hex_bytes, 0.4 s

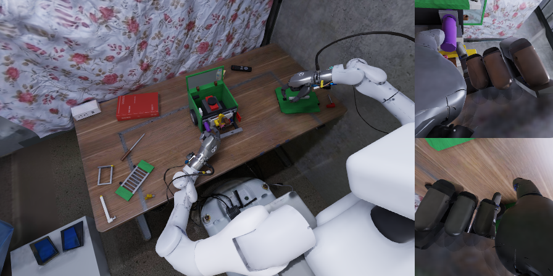R 402 772 686, 0 100 0, 61 0 -80, 28, tips -63 -143 232, -62 -181 230, -25 -142 141, -5 -144 132, 11 -151 128. L 3 851 550, -26 13 96, 61 -74 26, 20, tips -66 150 214, -70 182 219, -35 149 126, -22 154 116, -3 163 109. Camera 963, 0 86 51, 100 0 0

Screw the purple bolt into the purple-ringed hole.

800800800800800800AD28008008008008008008008008008008008008008008008057F6825800800800FFF800800800800800800800800800800800800800800800
